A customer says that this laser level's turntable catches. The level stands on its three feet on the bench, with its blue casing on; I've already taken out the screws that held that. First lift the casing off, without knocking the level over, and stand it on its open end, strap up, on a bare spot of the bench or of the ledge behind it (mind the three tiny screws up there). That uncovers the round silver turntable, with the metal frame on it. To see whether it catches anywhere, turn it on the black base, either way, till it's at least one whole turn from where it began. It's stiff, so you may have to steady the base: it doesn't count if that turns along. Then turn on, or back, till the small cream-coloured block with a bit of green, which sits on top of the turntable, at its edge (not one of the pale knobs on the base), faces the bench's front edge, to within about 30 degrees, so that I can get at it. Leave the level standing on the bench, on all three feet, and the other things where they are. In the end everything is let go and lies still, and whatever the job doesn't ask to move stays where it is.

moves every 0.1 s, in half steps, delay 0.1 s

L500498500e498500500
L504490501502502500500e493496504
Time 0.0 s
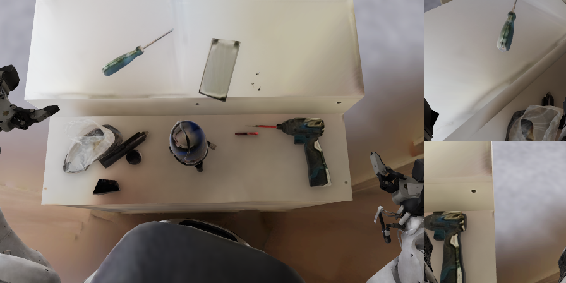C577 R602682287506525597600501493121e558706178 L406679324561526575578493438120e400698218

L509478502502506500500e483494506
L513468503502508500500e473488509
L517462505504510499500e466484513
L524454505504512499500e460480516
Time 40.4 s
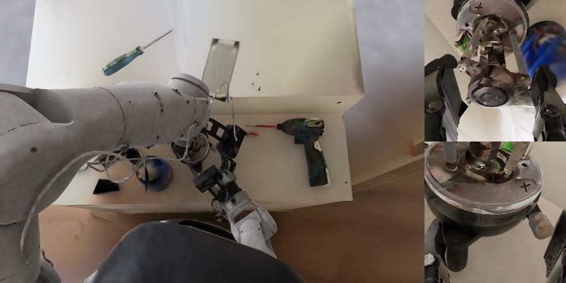C577 R494736297448509585582480553095e536706170 L485706300502600500462501408064e450581267

L495502503502538500490
L495502503502540502490
L495502505500540502490
L495502505500540500490
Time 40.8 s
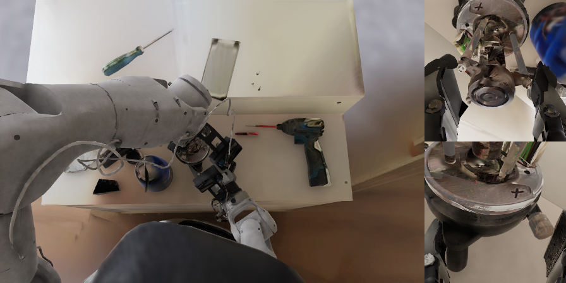C577 R494736298448509585582480553095e536706170 L485706301502600500437501423064e447581269

L495502505500538500490
L495502505502538500490
L495502505502540500490
L495502505502540500490
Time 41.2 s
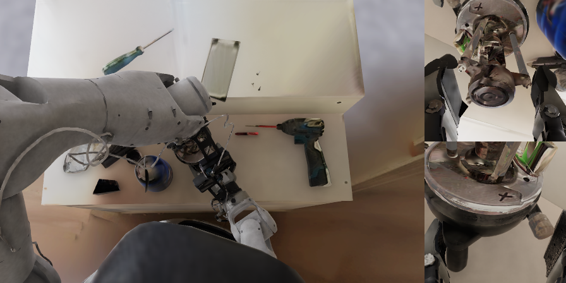C577 R494736298448509585582480553095e536706170 L485706301502600499417501444064e443583272

L497502507502540500490
L497502507502540502490e502500500
L497502507502540502490e507498496
L497502507502540500490
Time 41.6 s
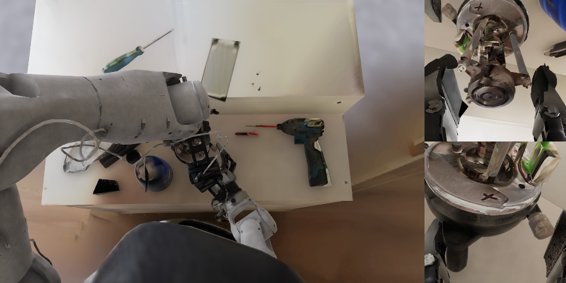C577 R494736298448509585582480553095e536706170 L486706302502600499404501471064e441583273

L497502507500540500490
L497502507500540500490
L497502507502538500490
L497502507502538500490
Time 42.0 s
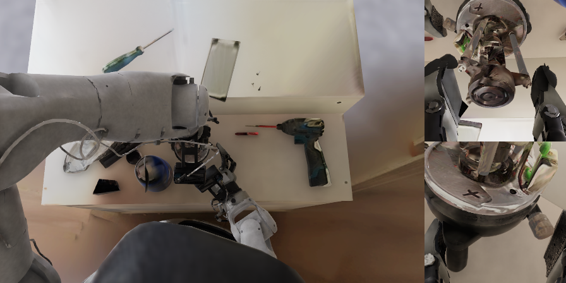C577 R494736298448509585582480553095e536706170 L486706302501600498400501501063e441583273

L499502506502540500490e516494491
L500502508502542500490e520494488
L500502508502542500490
L499502506502540500490
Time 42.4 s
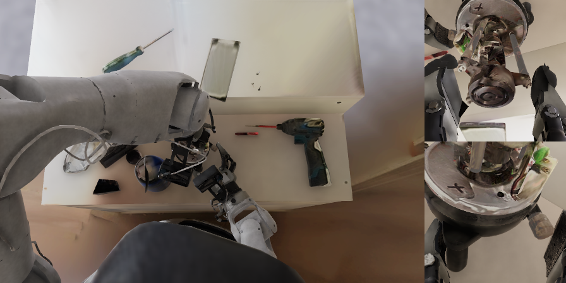C577 R494736298448509585582480553095e536706170 L487706302501600497405502530063e443583272

L499502506502540500490
L501502506502540500490
L501502506502540500490
L501502506502540500490e520496488
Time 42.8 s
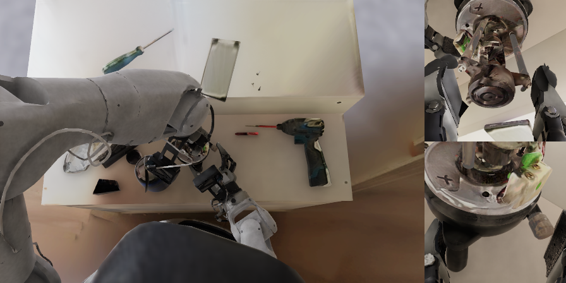C577 R494736298448509585582480553095e536706170 L487706302500600497417502556063e444582271

L501502506502540500490e522496487
L501502506502542500490
L503502505502540500490
L503502505502540500490
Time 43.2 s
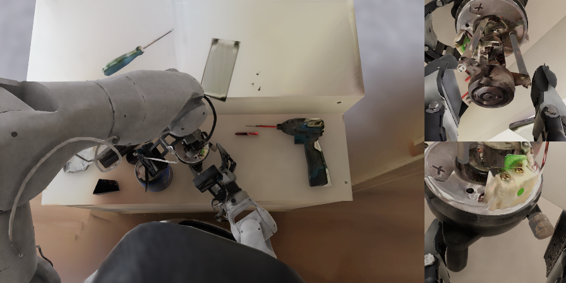C577 R494736298448509585582480553095e536706170 L488706302500600497438502578063e447581269

L503502505502540500490
L503502505502540500490
L503502504500540500490e520498490
L503502504500540500490e522498487
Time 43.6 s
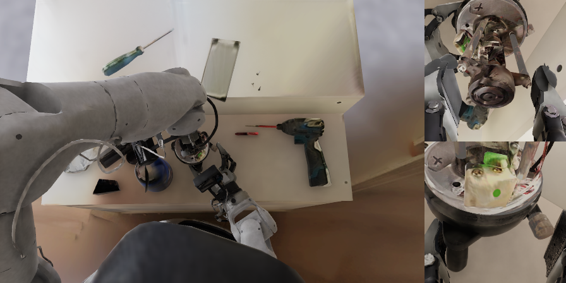C577 R494736298448509585582480553095e536706170 L488706302499600498463502593063e448581269

L503502504502540498490
L503502504502540498490
L505502503502540500490
L504502501500540500490
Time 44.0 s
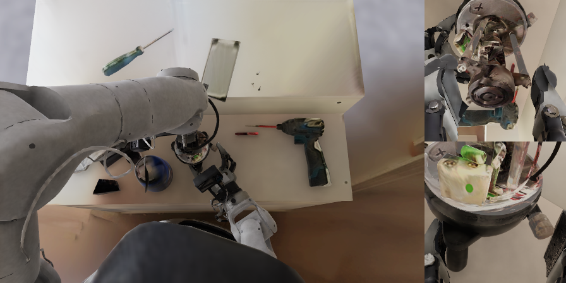C577 R494736298448509585582480553095e536706170 L488706301498600498493502600063e450581268

L502502502500534500490
L502502502500528498490e507500496
L502502502500518498490e509500494
L502502502502512500490
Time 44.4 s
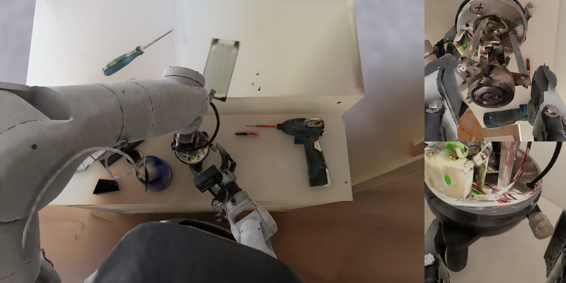C577 R494736298448509585582480553095e536706170 L488706301498600498516502599063e450581267

L502502502502506500490
hold
R498500498500500500523 L502500502500500500525
R500500498500500500523 L502498502500500500525
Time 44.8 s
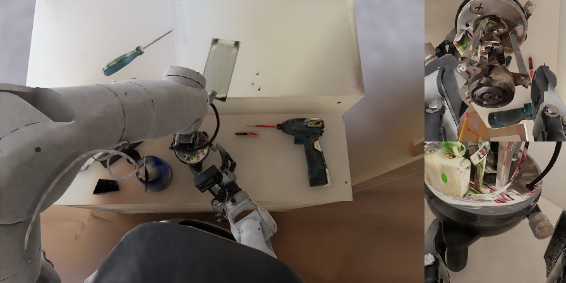C577 R494737297448510585582480553097e536706170 L489706301498600498519502598064e451581267

R509494486500500502517 L500482500500502500522
R522484479 L500466500500502500505
R532484465 L502448502
R531480463 L500448500
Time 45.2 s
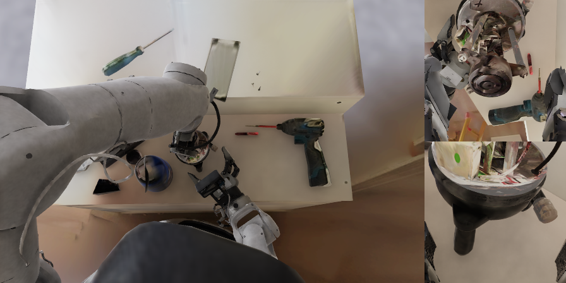C577 R496737293447511584582481554116e537705166 L489702301498600498520502598087e450579265

R528480468 L500452500e494474469
R517484484 L500472498e500484478
R518464486 L496460499
R521440481 L495440497
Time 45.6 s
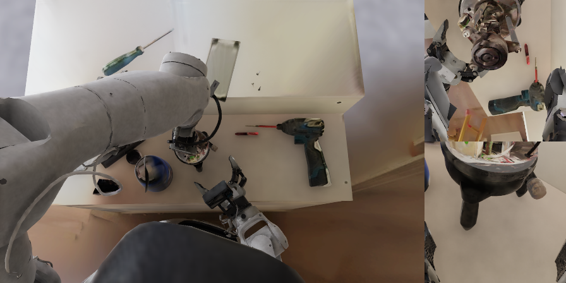C577 R500735287447511584582481554116e540704160 L489693301498600498520502598087e448575261

R516454489 L498452502
R508480498 L503480504
R505492503 L502496500
R505490503
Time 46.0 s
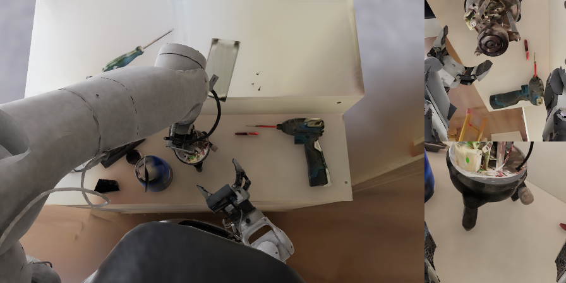C577 R502730285447510584582481554116e540702157 L489687301498600498520502598087e447572257

R503490504
R503490504
R503494504
R503496504
R500496502
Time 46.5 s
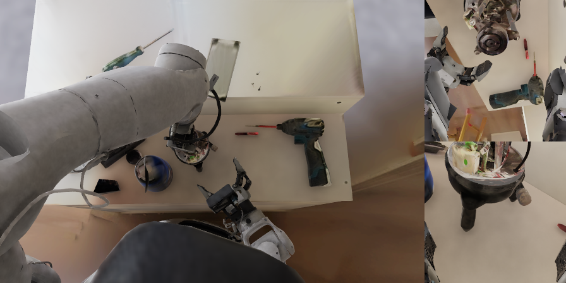C577 R502729285447510584582481554116e540702156 L489687301498600498520502598087e447572257

hold
hold
hold
hold
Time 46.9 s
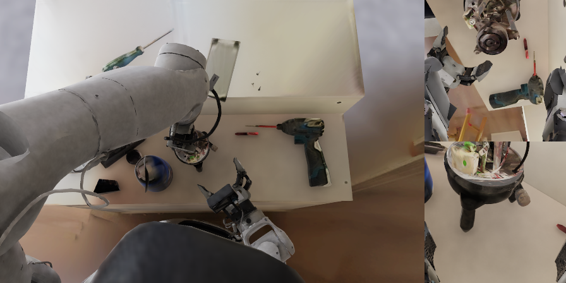C577 R502729285447510584582481554116e540702156 L489687301498600498520502598087e447572257

hold
hold
hold
hold
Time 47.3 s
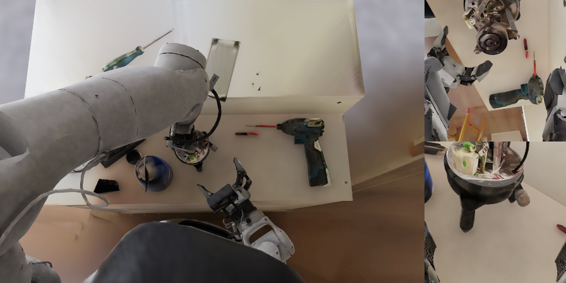C577 R502729285447510584582481554116e540702156 L489687301498600498520502598087e447572257

hold
hold
hold
hold
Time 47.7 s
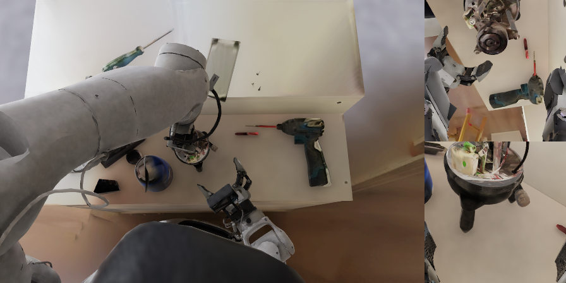C577 R502729285447510584582481553116e540702156 L489687301498600498520502598087e447572257

done
